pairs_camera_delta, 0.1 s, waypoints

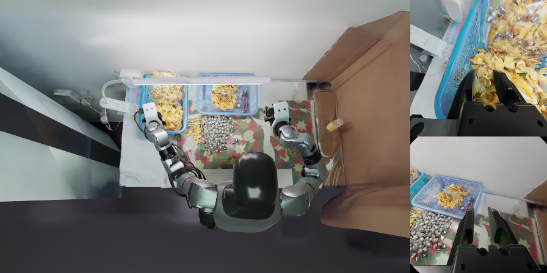R 255 -113 995, -19 -71 68, 98 -21 5, 22. L -221 -96 1113, -15 -50 85, 98 -21 5, 31. Camera 1129, 0 -22 -98

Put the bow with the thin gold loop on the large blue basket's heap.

R: position x=+0 y=+0 z=+0 rotation rx=+0.0 ry=+0.4 rz=+0.0 grip=-1 | L: position x=+10 y=+5 z=-22 rotation rx=+4.7 ry=-1.1 rz=+0.1 grip=+10
